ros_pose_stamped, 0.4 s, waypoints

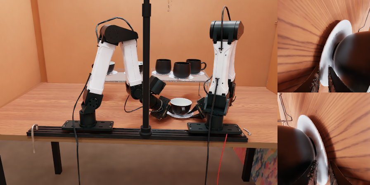R 187 -197 16, 47 68 -57, -33 -46 -82, 15. L 181 -99 20, 47 -65 -59, 35 -48 80, 15. Camera -806 8 443, 95 5 -31, 5 -100 0
right_pose: {position: {x: 0.1871, y: -0.1970, z: 0.0162}, orientation: {x: -0.844, y: 0.266, z: -0.136, w: 0.445}}
right_gripper: {position: 0.0150}
left_pose: {position: {x: 0.1811, y: -0.0986, z: 0.0195}, orientation: {x: 0.849, y: 0.277, z: 0.137, w: 0.429}}
left_gripper: {position: 0.0146}

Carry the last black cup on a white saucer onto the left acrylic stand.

right_pose: {position: {x: 0.1848, y: -0.1964, z: 0.0124}, orientation: {x: -0.850, y: 0.271, z: -0.127, w: 0.434}}
right_gripper: {position: 0.0143}
left_pose: {position: {x: 0.1822, y: -0.0989, z: 0.0163}, orientation: {x: 0.853, y: 0.273, z: 0.134, w: 0.425}}
left_gripper: {position: 0.0137}
